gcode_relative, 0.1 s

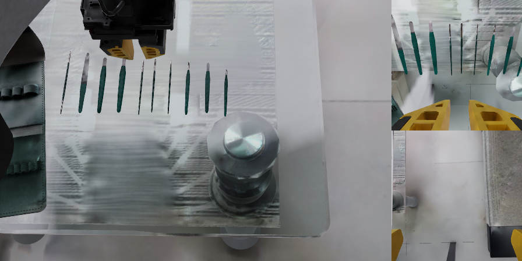R 279 -357 306, 49 0 -87, -2 -100 -1, 94. L 396 118 111, -2 0 -100, 1 -100 0, 15. Camera -5 1 696, 44 7 -89, 3 -100 -6

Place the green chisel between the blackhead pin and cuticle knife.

T2 G91 G1 X0.6 Y-0.5 Z0.0 A0.0 B-0.3 C0.0 S16.0
